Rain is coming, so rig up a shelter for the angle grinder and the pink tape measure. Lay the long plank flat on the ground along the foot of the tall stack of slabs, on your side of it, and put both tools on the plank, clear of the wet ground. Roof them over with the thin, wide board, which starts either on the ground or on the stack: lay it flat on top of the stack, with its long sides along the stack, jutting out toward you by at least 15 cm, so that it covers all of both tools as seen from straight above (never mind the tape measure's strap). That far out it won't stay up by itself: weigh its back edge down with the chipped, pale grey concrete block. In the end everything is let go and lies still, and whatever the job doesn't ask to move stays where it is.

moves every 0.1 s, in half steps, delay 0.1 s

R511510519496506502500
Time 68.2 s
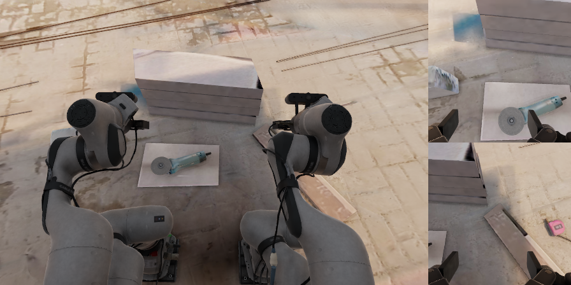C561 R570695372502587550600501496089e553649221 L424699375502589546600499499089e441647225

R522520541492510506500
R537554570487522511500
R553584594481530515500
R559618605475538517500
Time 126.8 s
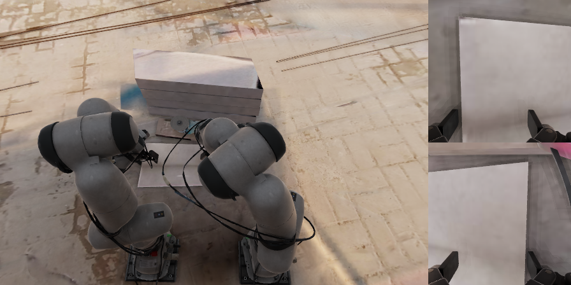C561 R495792377463593501593537496089e516635311 L418793378526597499597474498089e426630323

hold
hold
R502502500 L500500500
R502504500 L500504500
R502506500 L500506500
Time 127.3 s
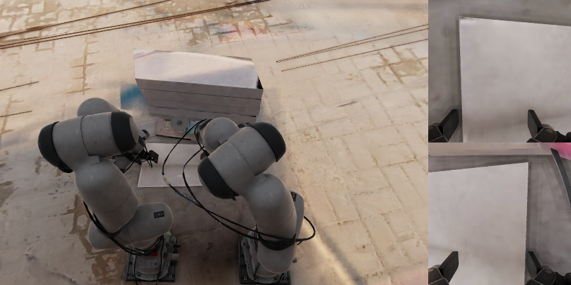C561 R495792377463593501593537496089e516635311 L417793378526597499597474497089e426631324

R502510500 L502508500
R502510500 L502506500
R502510500 L502506500
R504510498 L502506498
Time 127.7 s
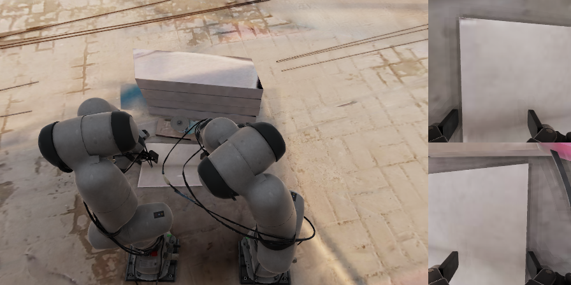C561 R495792377462593502593538496089e516635311 L417794379526597500597474497089e426631324

R504510498 L500506498
R504510496 L500506498
R504510496 L500506498
R504510496 L500506498
R504510496 L500506498
R500510496 L506506498
R490510496 L514506499
R484510497 L522506497
R476510497 L528506497
R474510497 L532506494
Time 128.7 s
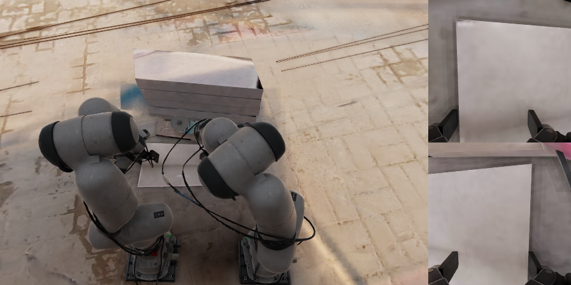C561 R494792377462593502593538497089e516635311 L419794379526597500597474497089e426631324

R468510498 L536506492
R464510498 L540506490
R460510498 L544506490
R460494496 L545490488494502496500
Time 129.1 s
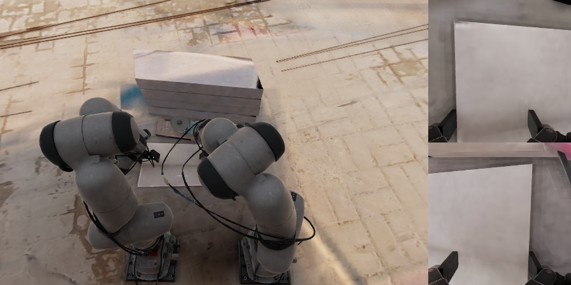C561 R494792377463593503593537497089e516635311 L419794380524597502597476498090e426631324

R460478496 L545476488494502496500
R453466486 L543466478494502496500
R447456477 L538456468494502496500
R441442473 L536442460494500496500
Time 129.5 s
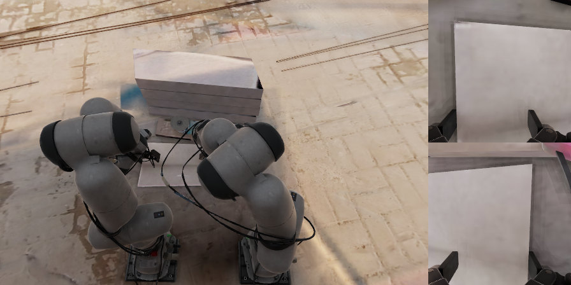C561 R494792377466594502594534496089e516634310 L419793380524597502597476497090e427630323

R438428467498498506500 L536430456494500494500
R440416465498498510500 L542422456494500494500
R444408465499500512500 L548418456494500492500
R444410467497500512500 L550424457492500492500
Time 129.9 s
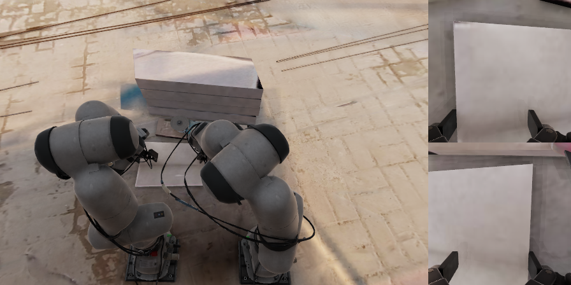C561 R492787376468595503595532497089e520632308 L417787378523597502597477497090e428627316

R444414467497500514500 L552432457492500492500
R444428469497500514500 L552448461492500492500
R445442473497500514500 L552462463492500494500
R445452475497500512500 L552474465490500494500
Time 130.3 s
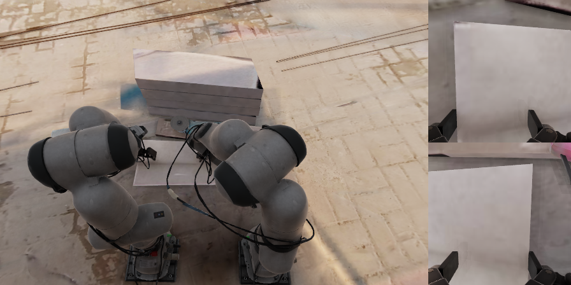C561 R492782375468595503595532497089e526628305 L417781377523597503597477496090e429624309

R443458477497498512500 L552480465490500493500
R443460481497498512500 L550482467490500493500
R443460481497498512500 L551482469490500493500
R443460483497498512500 L551482469490500493500
R443460483497498512500 L551482469490500493500
R443460483497498512500 L551482469490500493500
R443460483497498512500 L551482469490500493500
R443460483497498512500 L551482469490500493500
R443460483497498512500 L551482469490500493500
R447438483497500512500 L555462471490502493500
R451416480497504512500 L559442473490504493500
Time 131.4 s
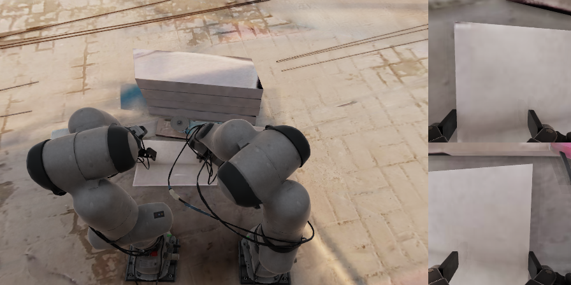C561 R493781374468595502595532496089e530627304 L418780376523597503597477496090e430623307

R457380478499504512500 L567406475490506493500
R459350474499504514500 L569378477492504494500
R452368470499504518500 L563396475492504494500
R456354470499504522500 L565386475492504494500
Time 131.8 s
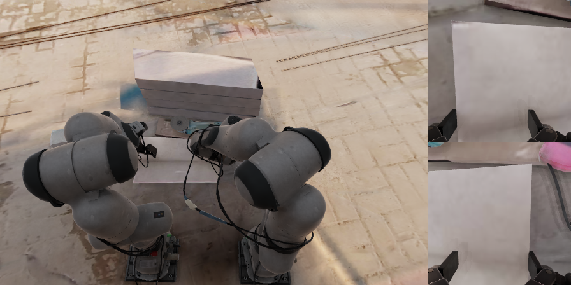C561 R495771375472596503596528495089e542624300 L420769378524597502597476494090e432622298

R465342474499504522500 L571382474490504494500
R471328481497504518500 L575370486490504494500
R465356482499504518500 L569398485490502496500
R469352489499504516500 L572394492490504496500
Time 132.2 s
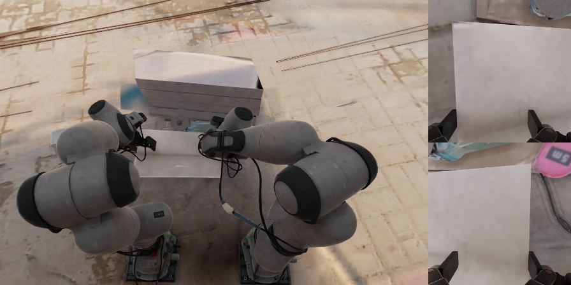C561 R498755376468595503594533492089e560621291 L423754380525597503597475493090e435620286

R478354499499502512500 L574392504488504497500
R485344513498502508500 L579380518488504497500
R489334531500502506500 L582368534488504499500
R494332538 L584364542488504499500
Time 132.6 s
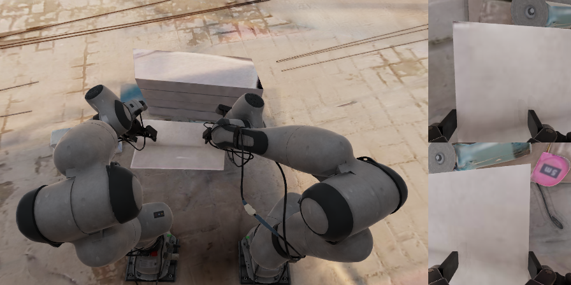C561 R502738380465593504593536491089e570622282 L427740386525597502596475491090e437621281

R494338540498504504500 L584364544488504499500
R496346540 L584364544488504499500
R496356546 L585372550488504499500
R497366554498504500500 L585378558488504499500
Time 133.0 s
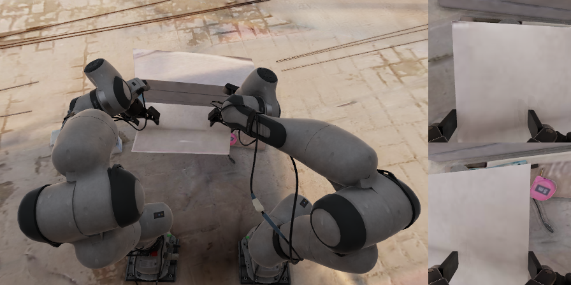C561 R507717389463593505592537490089e573623277 L432720395525597502596475488090e437621282

R495392562 L581404566488502499500
R493418568 L580426570488502499500
R490440573496504500500 L576446570486502499500
R486464581 L572464573486500499500
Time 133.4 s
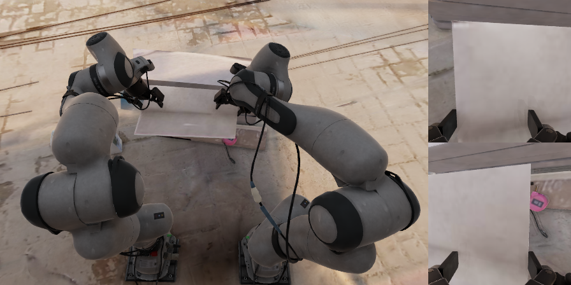C561 R513703398464593507592537488089e571623279 L439708407526597502596475486090e436621289

R480478587 L568474579486500499500
R476486589494500502500 L564480579488500501500
R475492593494498502500 L564486583488500501500
R473494593494498502500 L564488583488500501500
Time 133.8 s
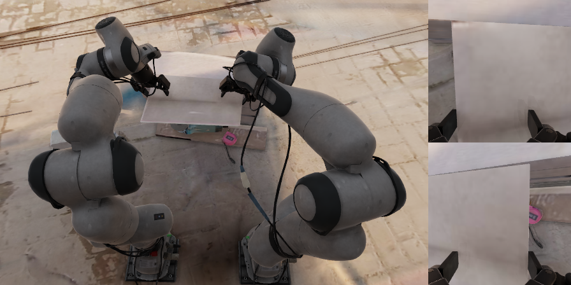C561 R518701411464593508592537486089e564622288 L443707420526596501595474485090e435622301

R471494594 L564490583488498501500
R471494596 L564490583490498500500
R469494598 L564490585490498502500
R469494596496498502500 L566488585490498502500
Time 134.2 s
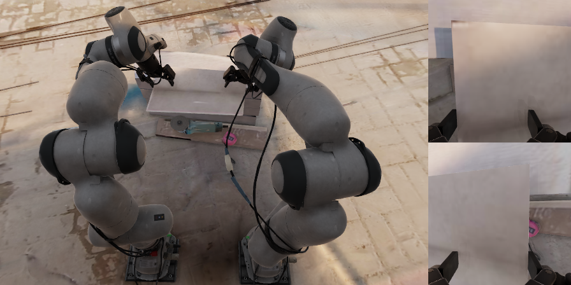C561 R522702424464593507592537486089e555623300 L447708434526596500595474485090e433626315

R469494598 L568488585490498502500
R471494598 L570488587490498500500
R468494590 L568488579490498500500
R464504582496500502500 L565498569492498500500
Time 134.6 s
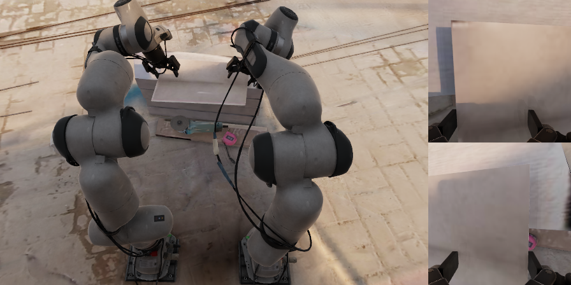C561 R525704438464593507592536485089e545626312 L451709448526597499595474484090e433632328

R459512570 L563506559492498500500
R455510552 L556506539492498500500
R448514533 L551510520492498500500
R443514517496498504500 L548512504492498500500
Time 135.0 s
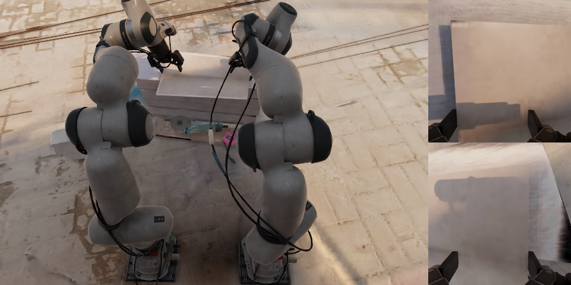C561 R528708446466594507592535484089e540631321 L453713457526596499595474484090e433639337

R440510505496496506500 L546508492492496502500
R438504501498498508500 L543504488494496502500
R438500501500498508500 L545502488494496502500
R438492501500498508500 L546496490496496502500
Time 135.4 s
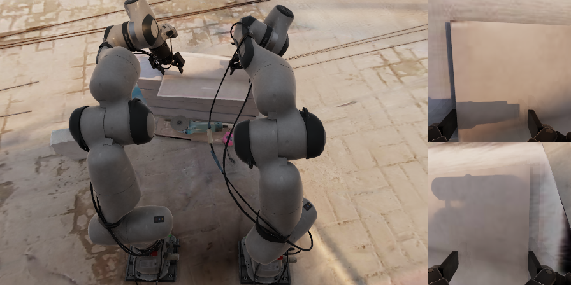C561 R528712447467594506593534485089e539633324 L453717457527596497595473484090e433641339

R438494501500500508500 L546498490
R438498501500500510500 L546500490
R436500501500500510500 L545504488
R436504501502500510500 L547508488
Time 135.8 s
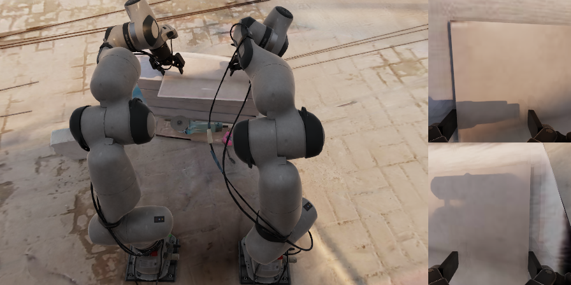C561 R528714447467594505593533485089e538633325 L453718457526596497595473484090e433641340

R436500501502500508500 L547508488
R436494499502500508500 L547508488
R436488499502500510500 L547508488
R438486499502500510500 L547508488
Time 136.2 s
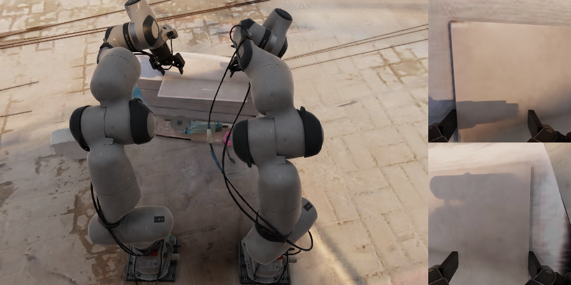C561 R528716447467594505593533485089e538634325 L453718457526596497595474484090e433641340

R438488499502500510500 L547508488
R438488499502500510500 L547508488
R438488499502500510500 L547508488
R438488499502500510500 L547508488
R438488499502500510500 L547508488
R438488499502500510500 L547508488
R438488499502500510500 L547508488
R438488499502500510500 L547508488
R454488496502500510500 L526504491
R470488493502500510500 L506500494
R488490493502500510500 L482496497
R505490488502500508500 L460492500
R523484485500500506500 L448460501
R537480480 L442430501
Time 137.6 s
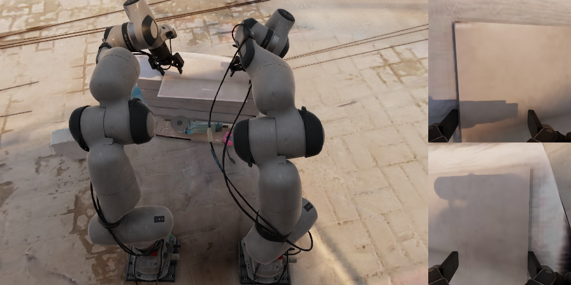C561 R529715448465593506592536486089e539633325 L451717458527596497595473485089e432641339

R535448472500504506500 L425422472491480510500
R528420465502504508500 L409426444487462521500
R517426443511514515500 L394458411481444529500
R512446423519522523500 L384484386480432537500
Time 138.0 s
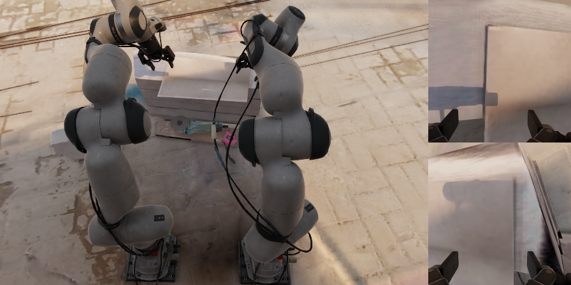C561 R535707448462592511591540485089e544631320 L440707455524597498597476497089e430639336

R509480405524530531500 L379504366482426541500
R500508388526534535500 L381514356484422543500
R490524378526534541500 L381516356490422545500
R480528377526532547500 L383518356494420544500
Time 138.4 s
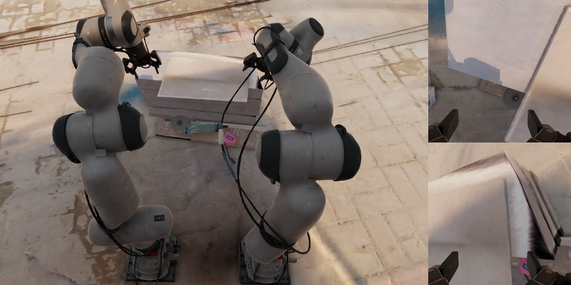C561 R540704441454583531582553478089e554624304 L423708441508599494595494532089e430632326

R474528377526528549500 L383520360498420544500
R476526379528526549500 L381524364502422544500
R478524383526524549500 L380528372506422544500
R480524387526522549500 L380532378508422546500
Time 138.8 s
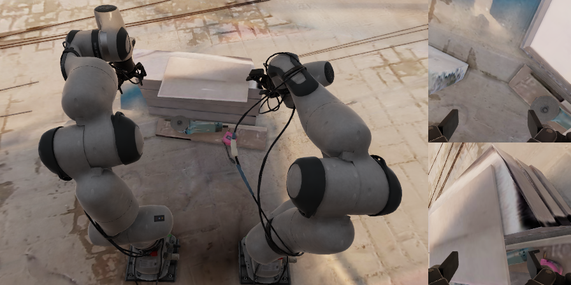C561 R541707429444565551564573476089e568622286 L406712425491599492576512564089e431626314

R483522389527518551500 L378538388512424543500
R483522391527516553500 L377542396516424543500
R481522395527514555500 L373548408520426543500
R477520397527512557500 L372552414524426545500
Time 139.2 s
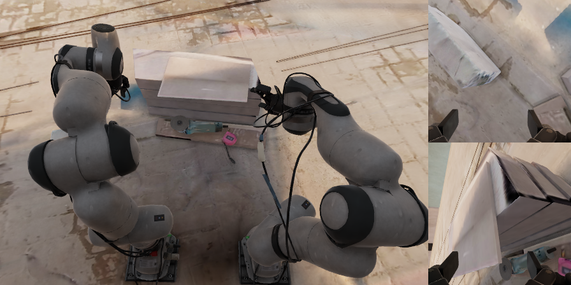C561 R543711418439544567543588481089e583628273 L388720413475596491544520587089e430623306

R475516405525508555500 L374554424526430543500
R474514411523506551500 L378554430528432543500
R470508423520502547500 L389548437528438539500
R469504431520500545500 L399542445528444537500
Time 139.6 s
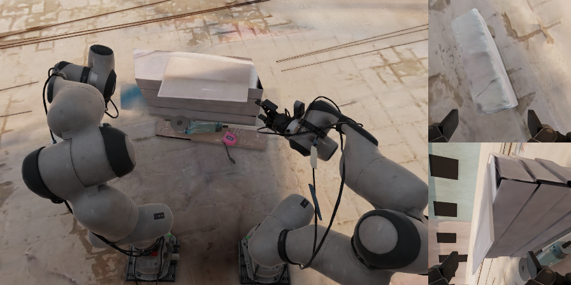C561 R544714407437522575522597490089e597637263 L369729404459591490509515598089e429623304

R471502443516498537500 L416534456526454531500
R476502451514498533500 L428530465523462527500
R476500459511498527500 L445522475519470521500
R476502463509496524500 L455514480515476519500
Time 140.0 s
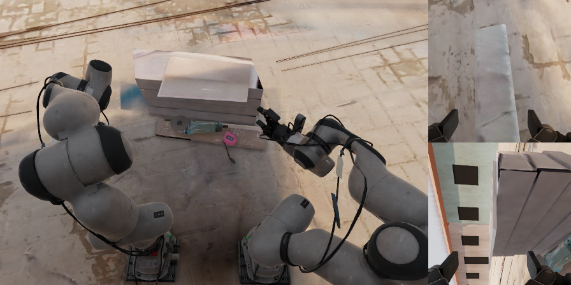C561 R544714402437508577508600497089e604643258 L358735398451587490489505599089e427623305

R474502469505496520500 L469506485511484513500
R473502475503496516500 L480498491509490512500
R473502479503494512500 L486494493506494510500
R473502481502494510500 L488494493504496508500
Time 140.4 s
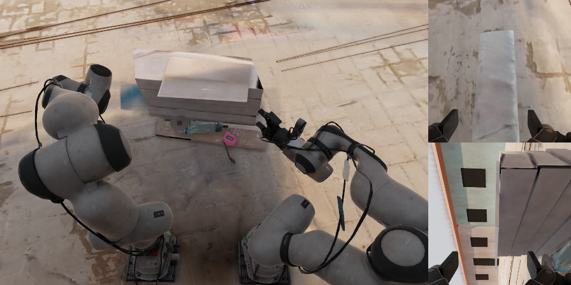C561 R544714400437503577504600499089e605646256 L356736398449585489483502599089e427623306

R473502481500494510500 L488494493504496508500
R473504481500494508500 L488494491504496508500
R473504481500494508500 L488494491504496508500
R473504481500494508500 L488494493504496508500
R473504481500494510500 L488494493504496508500
R473504481500494510500 L488494493504496508500
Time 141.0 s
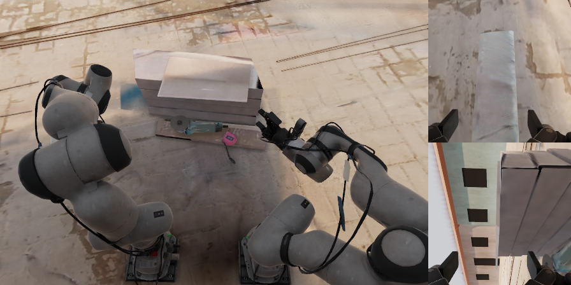C561 R544714400437502577504600500089e605646256 L356736398449585489483502599089e427623306

R477502483500494508500 L488494493504496508500
R481502487500496506500 L488494493504496508500
R481502489500496506500 L492494492504496506500
R481502489500496506500 L498496494
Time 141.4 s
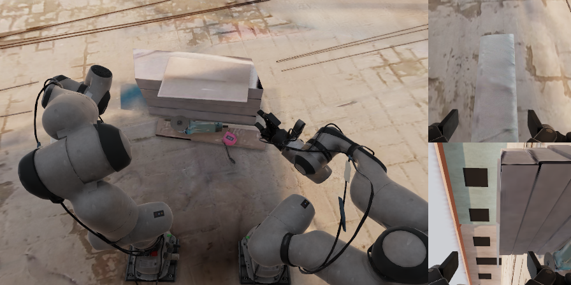C561 R543714399436502577502600500089e606646256 L354736397447584490482501598089e426623305

R481502489500496506500 L502494494
R483502489500496506500 L504494496
R483504489500496506500 L504494496
R486502491500496504500 L504494498
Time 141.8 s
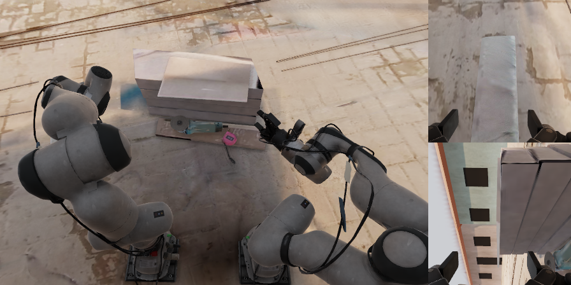C561 R543714399436501577502600500089e606647256 L354736397447584490481500598089e426623305

R486502493 L504494498
R488502495 L504492498
R488502495 L504492496
R488502495 L504492496
R488502495 L504492496
R488502495 L504492496
R488502495 L504492498
R488502495 L504494496
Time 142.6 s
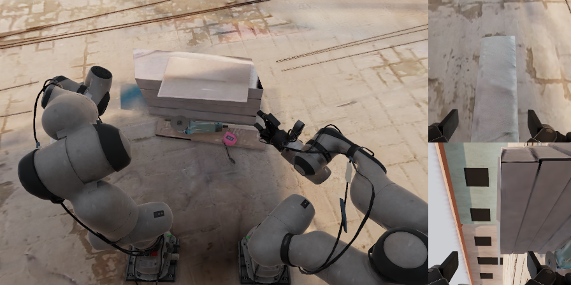C561 R542714399436501577501600500089e606647255 L354736397447584490481500598089e426623305

R490502494 L504494496
R494502496 L504496496
R498502498 L504496496
L502496498
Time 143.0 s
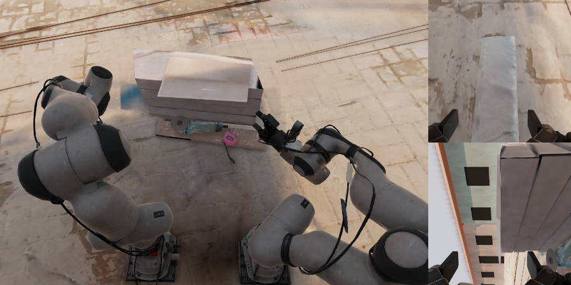C561 R541715398436500576500600500089e607648256 L354736397447584490481500598089e426623305

L502496498
L492520496502500500500
L484544497506500502500
L472566495506500502500
L462582496
L454584496
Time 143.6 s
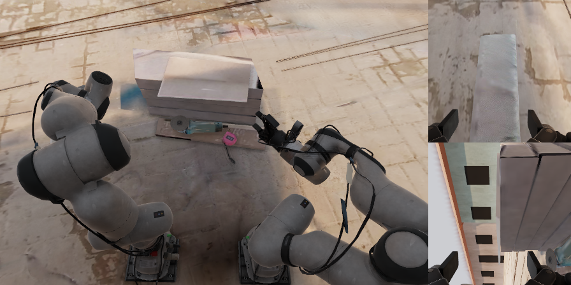C561 R541715398435500576501600500089e607648256 L352742396446584493482496598089e425624307

L450582498
L456566502
L462552506
L472530509
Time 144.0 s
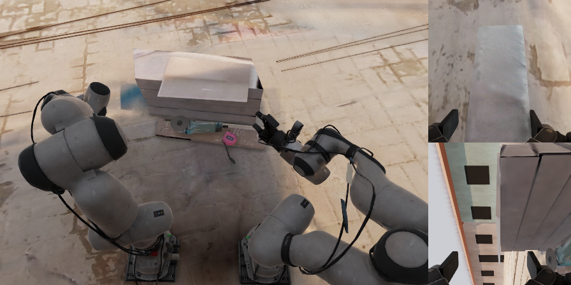C561 R541715398435500576501600500089e607648256 L347753394446584493482497598089e422626312

L479516511
L483506511
L485502513
L485502511
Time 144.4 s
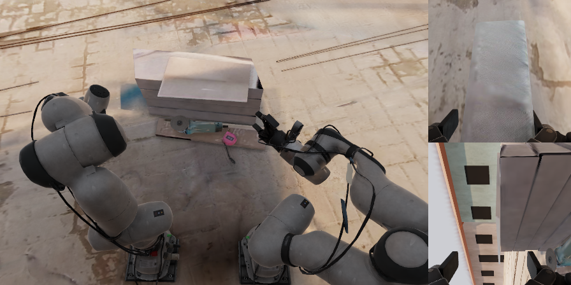C561 R541715398435500576500600500089e607648256 L346754394446584493482497598089e421627315

L485502511
L487502511
L487502511
L487502511
L487502511
L487502511
L486504509
L490504506
L494504504
L498502502
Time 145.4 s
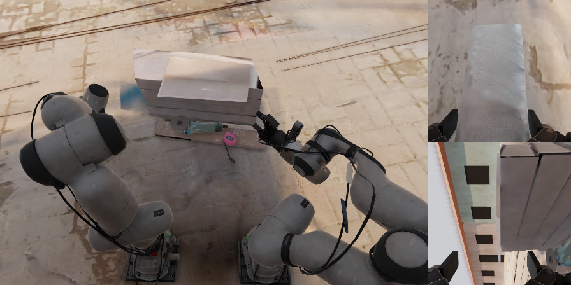C561 R541715398435500576500600500089e607648256 L344755395446584493482497598089e421628316

hold
hold
hold
L502500502502500500460
L502500502502500500460
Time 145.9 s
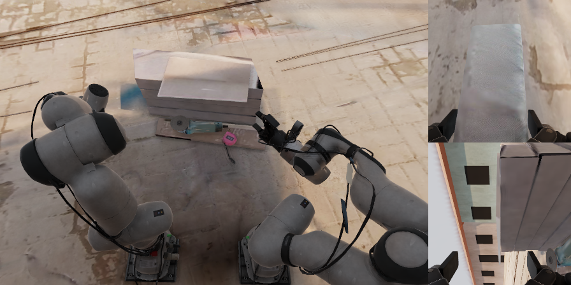C561 R541715398435500576500600500089e607648256 L344755395446584493482497598087e421628316

L502500502500500500460
L502500500500500500460
L502500498500500500460
L502500498500500500460
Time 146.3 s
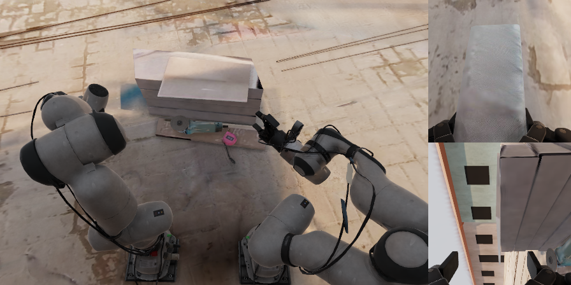C561 R541715398435500576500600500089e607648256 L344755396446584493482496598075e421628316

L498458502500500500460
L494416506502502502490
L498360508502504504490
L502304510504506504490
L536254506502520502460
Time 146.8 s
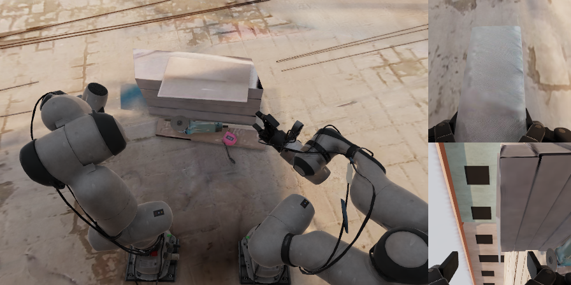C561 R541715398435500576500600500089e607648256 L344751396447584493481496598074e422626312

L566216501504530500460
L607212485502540496460
L641226469502548492490
L660252454500552490490
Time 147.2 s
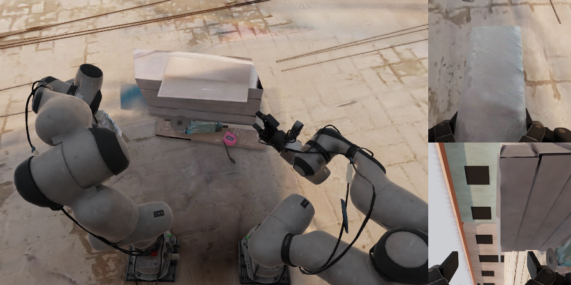C561 R541715398435500576500600500089e607648256 L352727399448585498492497600074e427622299

L669274444499554488490
L669288442499554488490
L665292444502556490490
L662290448506558490490
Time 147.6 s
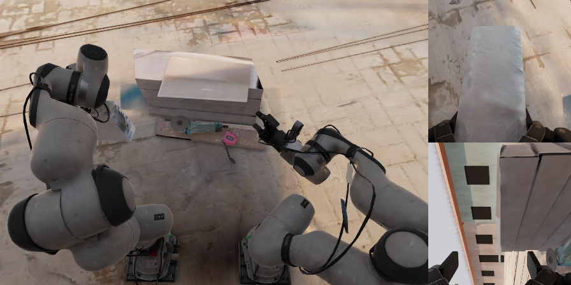C561 R541715398435500576500600500089e607648256 L378700394456589507517501599074e434622274

L660288450508558492490
L658286452510558492490
L656284456510560492490
L658288460512560493490
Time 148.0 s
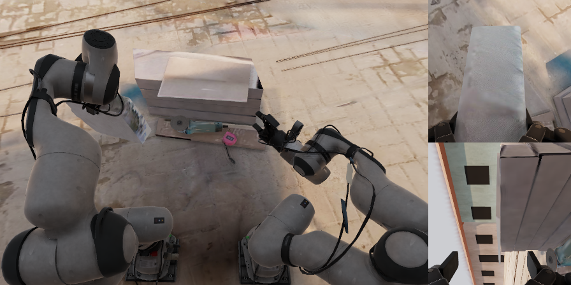C561 R541715398435500576500600500089e607648256 L401680388464592516540500592074e435625258

L660292462512560493490
L666316464514560493490
L672340463514560493490
L664378502514558495490
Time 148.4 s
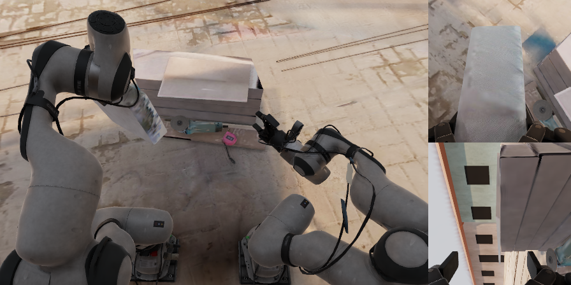C561 R541715398435500576500600500089e607648256 L421663383471593524559497581074e433628251

L656408538514558495490
L632426582516554495490
L612432619516552495490
L597430641518548497490
